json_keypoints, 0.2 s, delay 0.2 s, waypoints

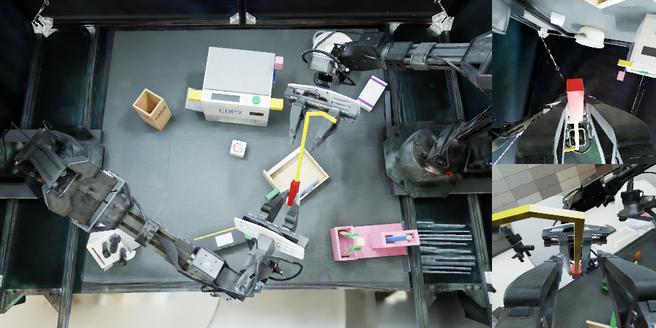R -30 -116 266, -89 46 7, 42 86 -29, 34. L -120 -102 191, 80 -50 -34, 41 86 -29, 15. Camera -236 -4 906, 25 0 -97, -1 -100 0
{"right": {"points": [76.4, -171.0, 256.9, -41.2, -139.1, 273.6, -18.7, -93.0, 257.7]}, "left": {"points": [-215.9, -42.2, 231.7, -113.3, -87.3, 185.6, -127.6, -117.1, 195.8]}}

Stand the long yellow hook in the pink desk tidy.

{"right": {"points": [70.2, -171.0, 259.1, -47.1, -138.6, 275.9, -24.9, -93.2, 259.6]}, "left": {"points": [-216.3, -41.7, 231.6, -116.9, -93.6, 187.7, -125.3, -110.8, 193.5]}}
